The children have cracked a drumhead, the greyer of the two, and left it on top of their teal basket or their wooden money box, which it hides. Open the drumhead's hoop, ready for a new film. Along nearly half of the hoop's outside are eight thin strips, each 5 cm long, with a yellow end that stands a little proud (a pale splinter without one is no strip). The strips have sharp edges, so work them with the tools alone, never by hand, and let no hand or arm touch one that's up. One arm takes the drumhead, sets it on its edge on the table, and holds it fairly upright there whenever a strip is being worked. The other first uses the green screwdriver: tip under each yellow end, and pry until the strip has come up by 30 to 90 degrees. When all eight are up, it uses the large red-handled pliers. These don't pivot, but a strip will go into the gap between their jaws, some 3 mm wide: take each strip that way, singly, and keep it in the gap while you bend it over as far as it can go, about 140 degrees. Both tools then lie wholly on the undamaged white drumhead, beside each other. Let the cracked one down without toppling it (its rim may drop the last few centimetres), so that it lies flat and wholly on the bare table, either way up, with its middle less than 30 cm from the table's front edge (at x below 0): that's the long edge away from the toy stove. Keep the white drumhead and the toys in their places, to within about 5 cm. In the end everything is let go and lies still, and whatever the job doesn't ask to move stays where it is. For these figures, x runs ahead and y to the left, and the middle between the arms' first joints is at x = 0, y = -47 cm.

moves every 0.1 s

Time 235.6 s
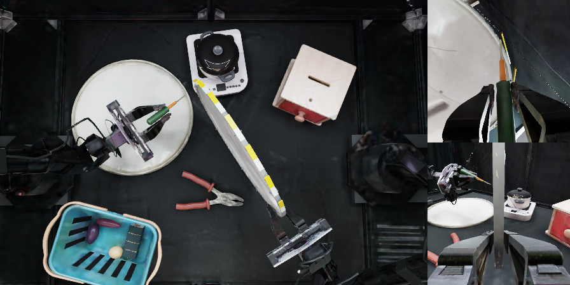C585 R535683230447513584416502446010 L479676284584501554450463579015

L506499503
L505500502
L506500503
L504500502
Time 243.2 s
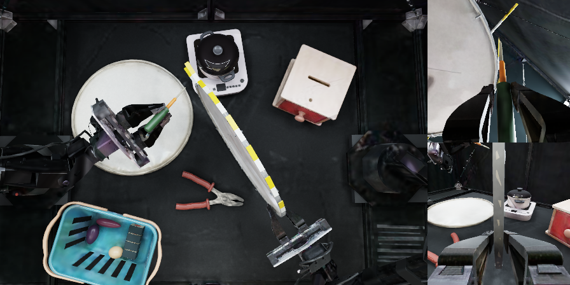C585 R535683230447513584416502446010 L482648278584500555462429559015

L508499496503501502490
L508499497503501502490
L508500498
L508499501
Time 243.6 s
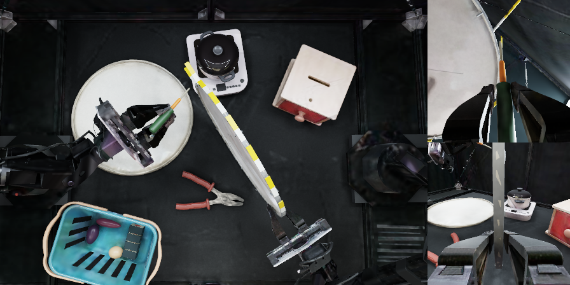C585 R535683230447513584416502446010 L484648278584501554463427558015

L507499500
L503499501
hold
hold
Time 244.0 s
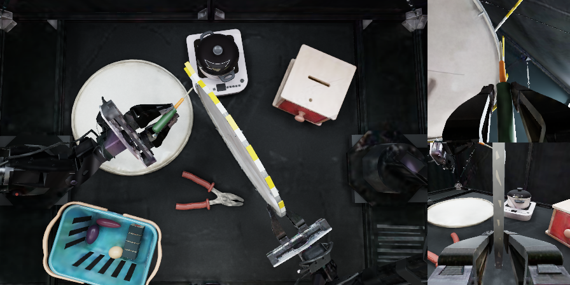C585 R535683230447513584416502446010 L485649278584501554464427558015

hold
L503498500
L504497501
L505498503
L506499504
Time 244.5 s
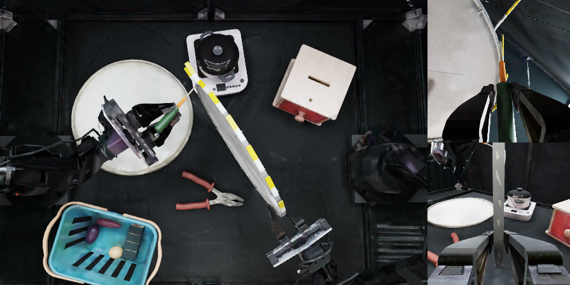C585 R535683230447513584416502446010 L487648278584501554464427557015

L506499504
L506499504
L506499504
L505498504
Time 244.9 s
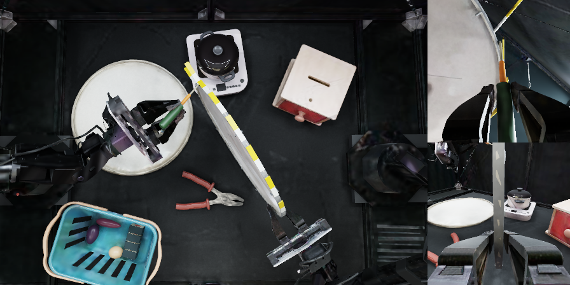C585 R535683230447513584416502446010 L489648280584501554464426557015

L502493505
L500488506
L498483505
L496479506
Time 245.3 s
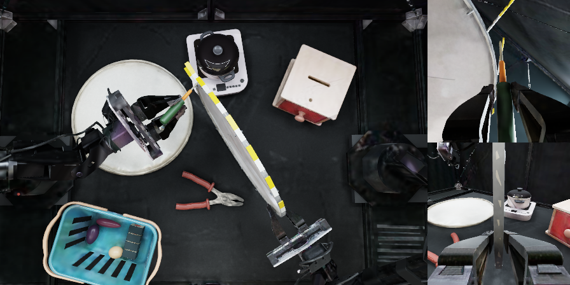C585 R535683230447513584416502446010 L489645282584502554465427558015

L497479504
L497478503
L499478501
L500478499
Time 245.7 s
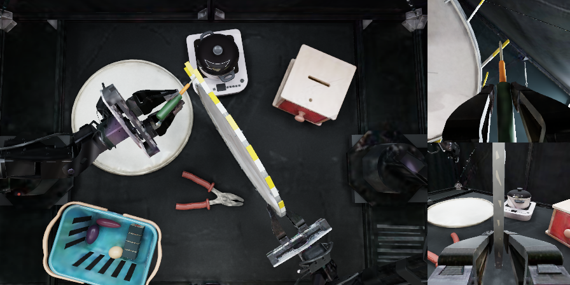C585 R535683230447513584416502447010 L489639282584502554465426558015

L497483496
L493487494
L490493492
L488497490
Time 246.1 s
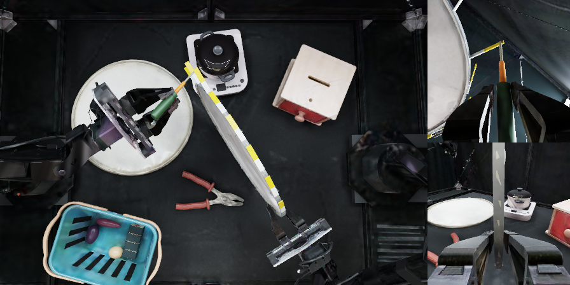C585 R535683230447513584416502447010 L487635282584500555463427557015

L491503486505500503490
L495507481508501506490
L502510475512501509490
L505510474514501510490
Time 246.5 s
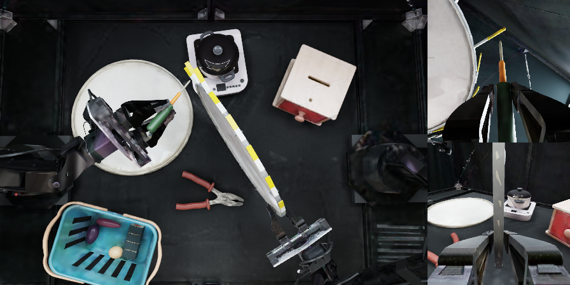C585 R535683230447513584416502447010 L486635276584500555468419549015

L505510479511501508490
L506507483510500506490
L506505484510500506490
L506503484509500505490
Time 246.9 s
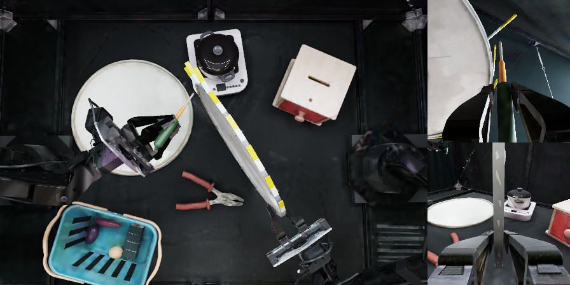C585 R535683230447513584416502447010 L488638270583500555475411538015

L505502485507501504490
L504501490505501503490
L505502495503501502490
L507500497503501502490
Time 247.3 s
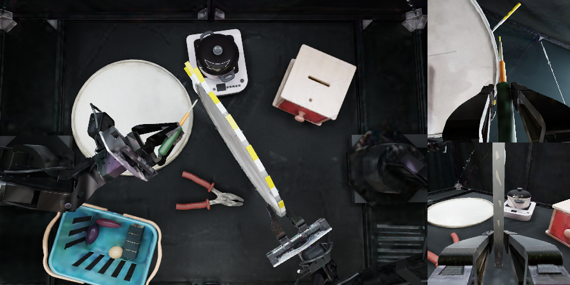C585 R535683230447513584416502447010 L489639268584500555478408534015

L507500498503501501490
L507500499
L507499503
L504499503
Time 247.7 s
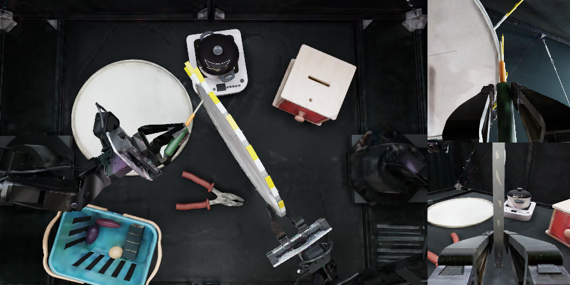C585 R535683230447513584416502447010 L492639268584500554479408532015

L502499501
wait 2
L502499500
L504498501500500501490
L506499502
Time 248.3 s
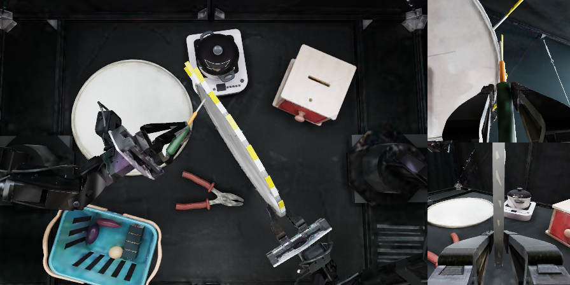C585 R535683230447513584416502447010 L493639268584500554479408533015

L506500503
L506501504
L506500504
L506498504
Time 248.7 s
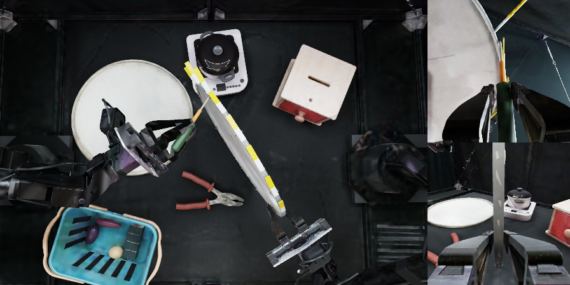C585 R535683230447513584416502447010 L495639270584501554480408532015

L506497504
L503491502
L501486502
L500482501
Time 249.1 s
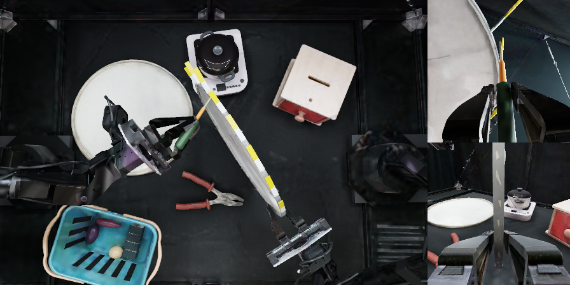C585 R535683230447513584416502447010 L496638271584502554481407533015

L499478501
L500478499
L500477498
L501478495
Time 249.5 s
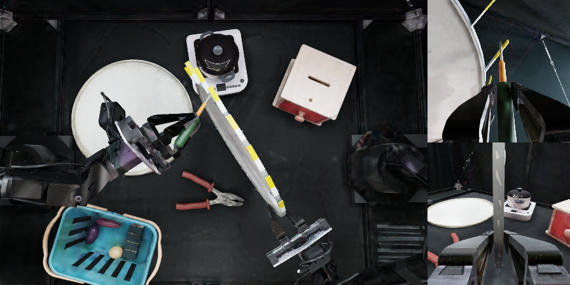C585 R535683230447513584415502447010 L497631271584502555481407532015

L502479492
L499484489
L494488489
L490492489
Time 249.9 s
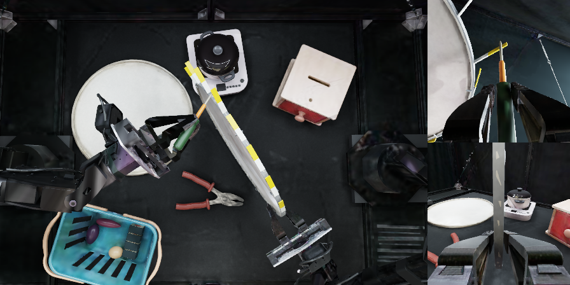C585 R535683230447513584415502447010 L496627269583501555480408533015

L487495489
L490502485505501502490
L494510482509501505490
L500515477513501509490
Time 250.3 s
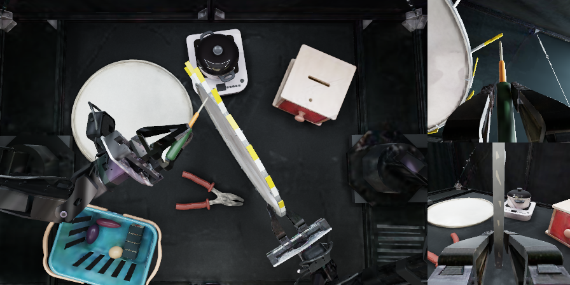C585 R535683230447513584415502447010 L494627265583499555482405527015

L504519476516501511490
L503516481512501509490
L503513484510501507490
L503512486510501507490
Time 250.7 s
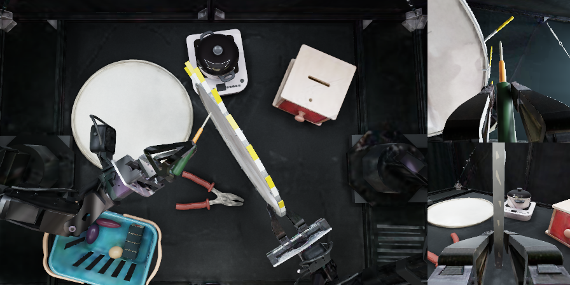C585 R535683230447513584415502447010 L495630260583500555490402515015

L503512486510501507490
L503509487509501505490
L502506491506501503490
L503503494504501502490
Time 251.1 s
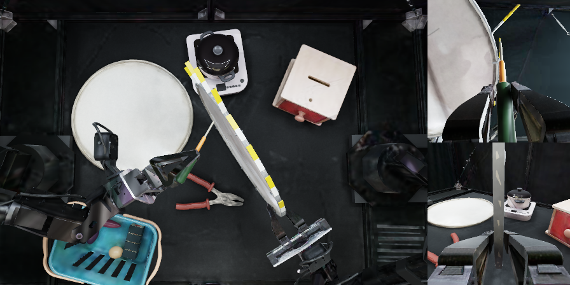C585 R535683230447513584415502447010 L497634257583500555496400506015

L505502497503501502490
L506501498503501502490
L506500500
L506499502
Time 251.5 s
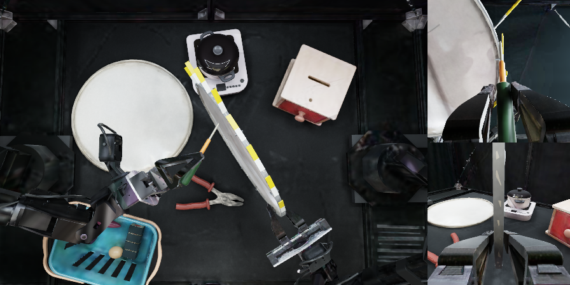C585 R535683230447513584415502447010 L499634256584501554498400504015

L504498503
L502499501
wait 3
L502499500
L504498501
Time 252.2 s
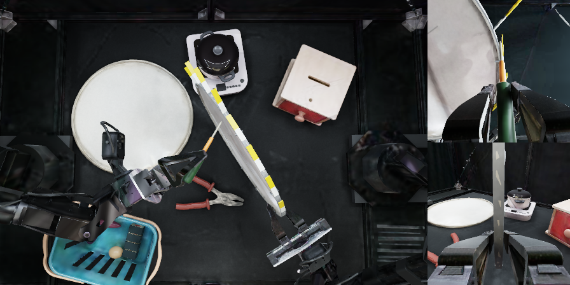C585 R535683230447513584415502447010 L500634257584500554498400504015

L505499503
L506499503
L506500504
L506499505
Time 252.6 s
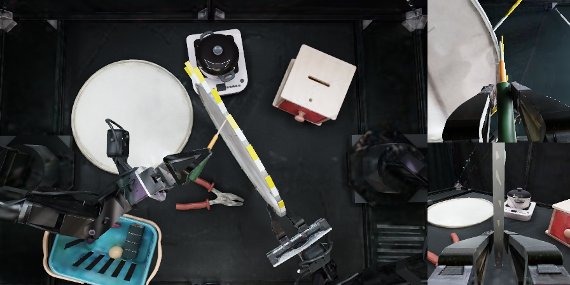C585 R535683230447513584415502447010 L502634258584500554499400503015

L506497504
L505496503
L505491500
L504486498
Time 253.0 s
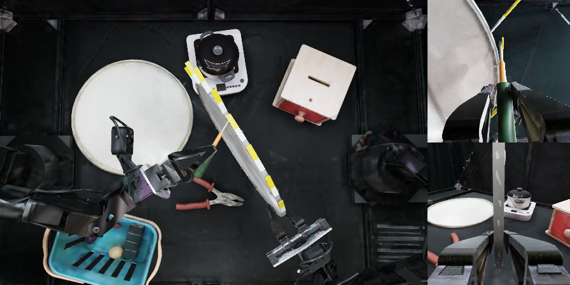C585 R535683230447513584415502447010 L504633258584501554499400503015

L503483496
L503482495
L503482492
L504483489
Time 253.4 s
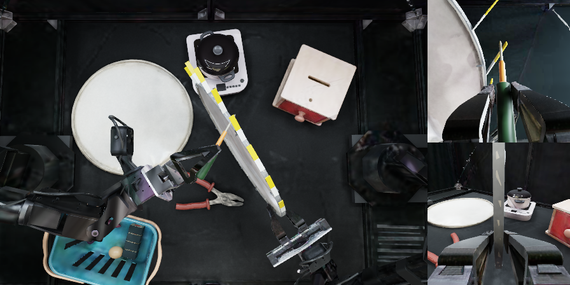C585 R535683230447513584415502447010 L505628258584501555499400503015

L505483487
L506486485
L500489486
L495493487
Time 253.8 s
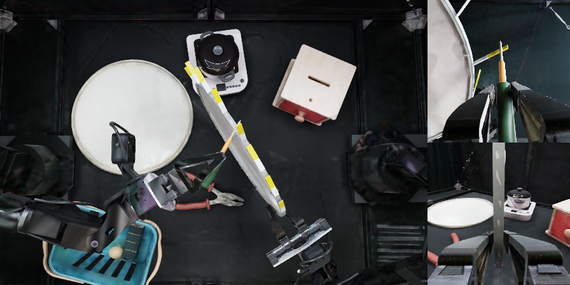C585 R535683230447513584415502447010 L507624255583501555499400503015

L490496488
L487496488
L488503486504501502490
L491510485508501504490
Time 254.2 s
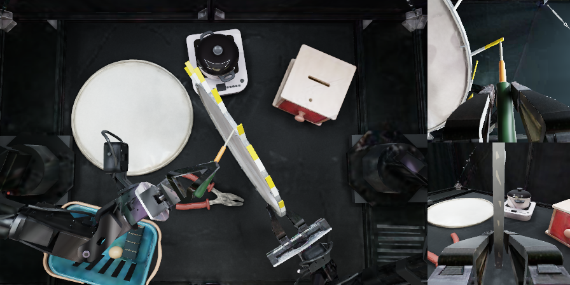C585 R535683230447513584415502447010 L504623251584500555499400501015

L496518483513500508490
L499522482515500510490
L500520485512501508490
L501517487510501507490
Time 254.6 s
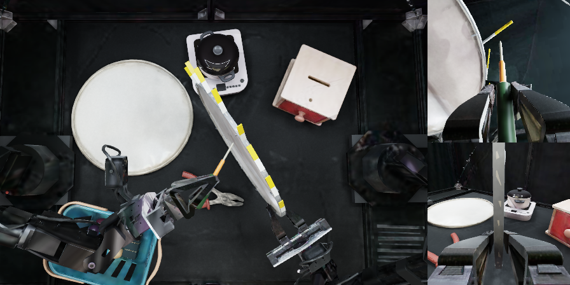C585 R535683230447513584415502447010 L504629247583499555508401487015

L501516489510501507490
L500516488510501506490
L499513489509501505490
L499510492506501504490
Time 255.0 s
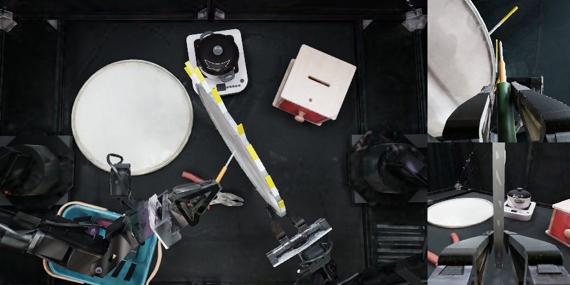C585 R535683230447513584415502447010 L505632244583499555514404477015

L501507497503501503490
L503506499503501502490
L504504499503501502490
L505502503
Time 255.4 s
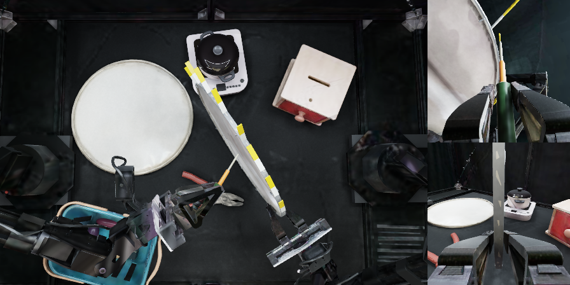C585 R535683230447513584415502447010 L506634243584500554516405474015

L506501505
L504499504
L501498501
L500498499
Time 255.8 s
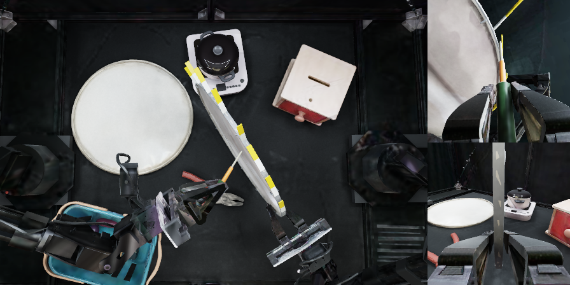C585 R535683230447513584415502447010 L508635244584500554517405474015

hold
hold
L499497500
L499498500
L499498499
L499498500
hold
L499498500
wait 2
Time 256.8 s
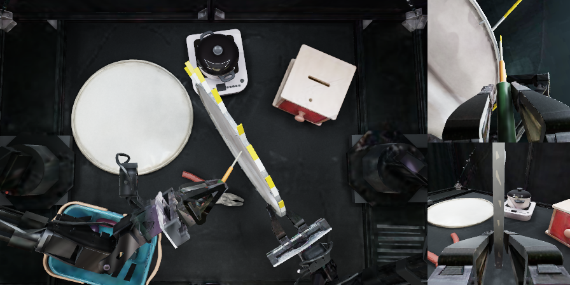C585 R535683230447513584415502447010 L508634244584500554516405474015

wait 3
L502502501
L503502502
L505503503
L506504505
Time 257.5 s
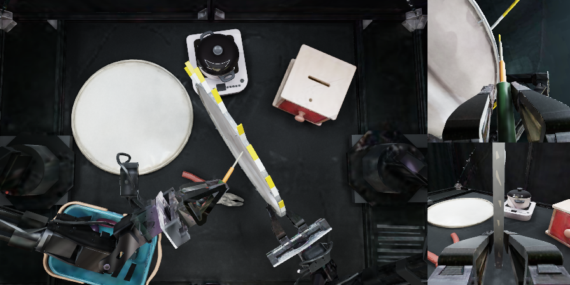C585 R535683230447513584415502447010 L508634244585499553516405473015

L507503506
L508504506
L509502505
L509501504
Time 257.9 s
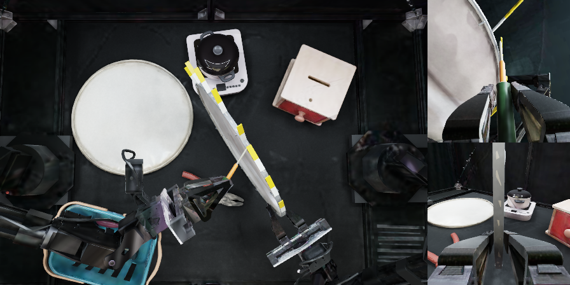C585 R535683230447513584415502447010 L510635245584499554516405473015

L509496501
L508491498
L508489494
L508489492
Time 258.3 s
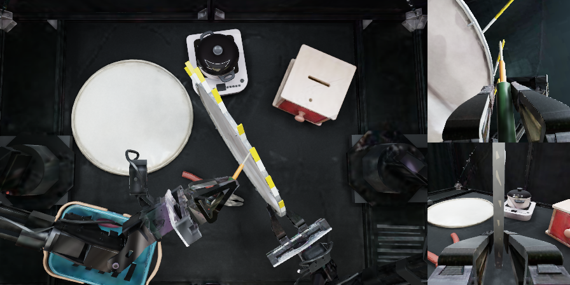C585 R535683230447513584415502447010 L512631245584499554516405473015

L508490489
L508490486
L509492485
L510494484
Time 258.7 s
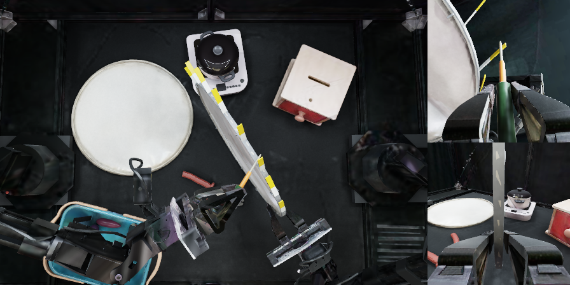C585 R535683230447513584415502447010 L515628242584499555516405474015

L505496485
L499499486
L493501487
L490501488
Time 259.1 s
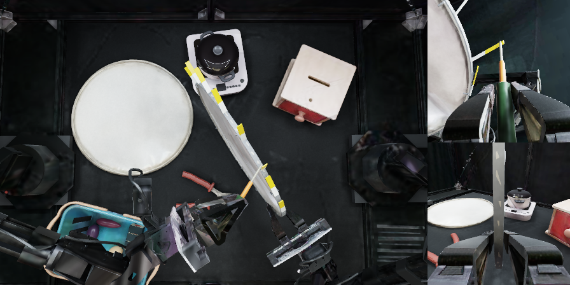C585 R535683230447513584415502447010 L514626238584499555516405474015

L490507489503500502490
L491513490507500505490
L495523491513500508490
L497527490515500510490
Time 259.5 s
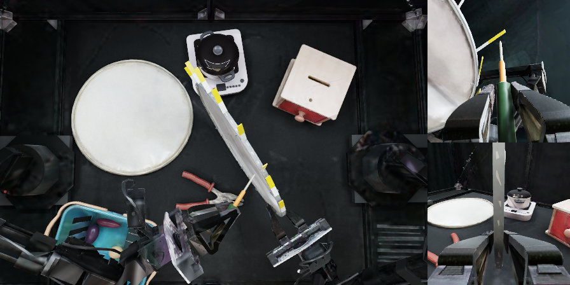C585 R535683230447513584415502447010 L512630235584499554521409465015

L500524493512500508490
L500522493511500507490
L500521493510500507490
L501522494510500507490
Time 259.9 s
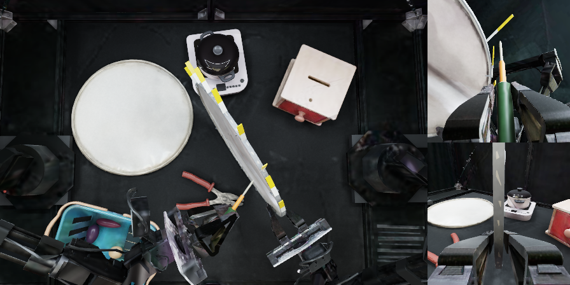C585 R535683230447513584415502447010 L512635233584499555528416454015

L501519494509500506490
L500514496506500504490
L502511499504500503490
L505510501503501503490
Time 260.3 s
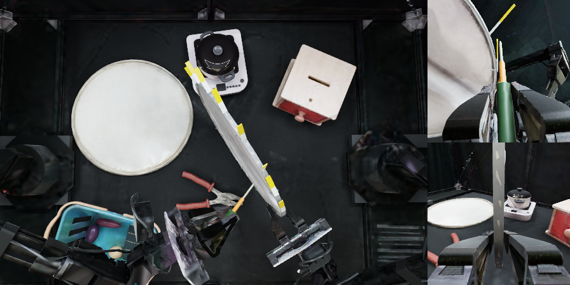C585 R535683230447513584415502447010 L512638231584498554531420449015

L506510502502500503490
L507508503
L508505506
L506503505
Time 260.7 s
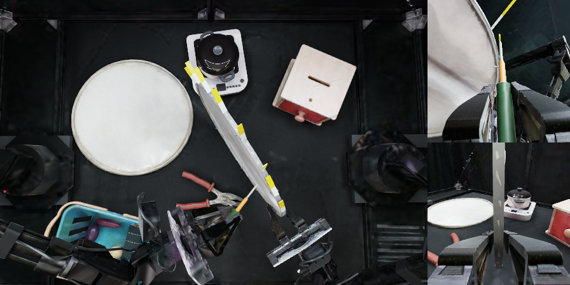C585 R535683230447513584415502447010 L514640232584499554532421448015

L504502505
L503502502
L502501502
L502501502
L502501502
L502501502
hold
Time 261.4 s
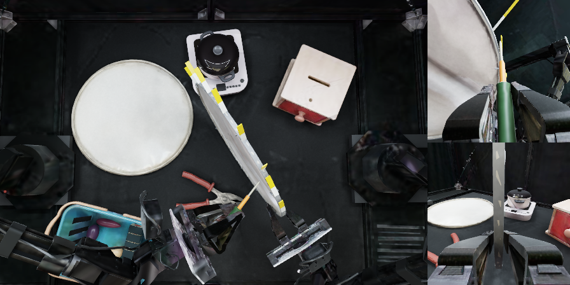C585 R535683230447513584415502447010 L515640232584500554533421448015

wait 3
L502500501
L503502503
L505501504
L506501505
